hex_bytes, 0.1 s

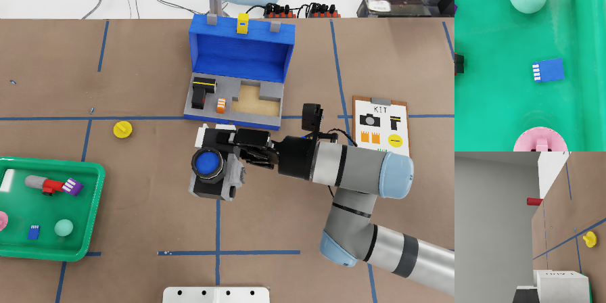R -5 540 217, -93 22 28, 23 97 -1, 61. L -602 766 96, 0 100 0, -18 0 -98, 11. Camera 821, 0 94 35, 100 0 0

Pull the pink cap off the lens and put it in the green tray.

7FE7FC7FE800800800C35800800800800800800FFA
